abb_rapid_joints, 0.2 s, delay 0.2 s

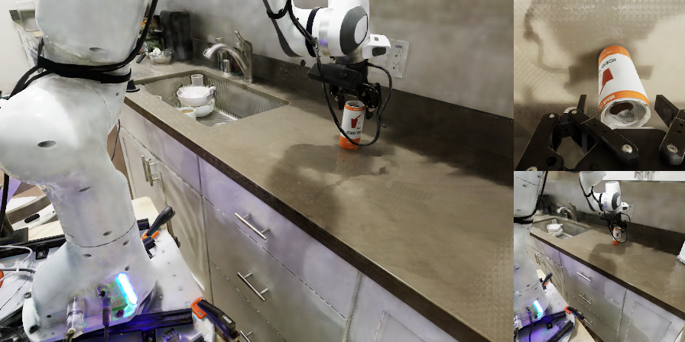R joints -24 26 35 -110 -27 148 20, 688 112 104, 30 4 -95, -15 99 0, 88. Camera 7 -505 438, 43 74 -51, 86 -51 0
MoveAbsJ [-24.2,25.6,35.4,-110.3,-26.9,148.3,19.6], vmax, fine, tool0;
g_MoveTo 87.8;

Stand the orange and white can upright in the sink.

MoveAbsJ [-24.4,25.4,35.4,-110.8,-26.8,148.6,19.5], vmax, fine, tool0;
g_MoveTo 87.5;
